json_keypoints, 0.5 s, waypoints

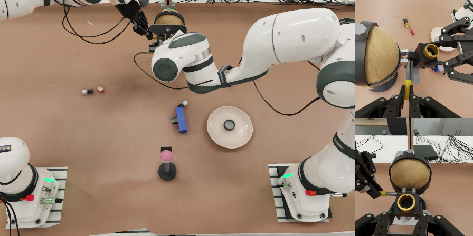R 493 -3 260, 79 -3 -61, -4 -100 0, 44. L 542 74 252, -24 -49 -83, -96 4 26, 13. Camera -202 -9 1072, 42 -2 -91, -3 -100 1
{"right": {"points": [398.0, 1.1, 333.1, 494.6, 29.2, 260.3, 492.1, -34.6, 260.4]}, "left": {"points": [571.4, 133.1, 351.9, 526.3, 74.4, 256.1, 557.7, 73.1, 247.6]}}

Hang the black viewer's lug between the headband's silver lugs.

{"right": {"points": [400.1, 1.5, 330.4, 495.4, 9.7, 256.9, 494.5, -13.3, 256.9]}, "left": {"points": [572.9, 128.9, 350.9, 534.4, 70.4, 253.0, 553.9, 69.6, 247.8]}}
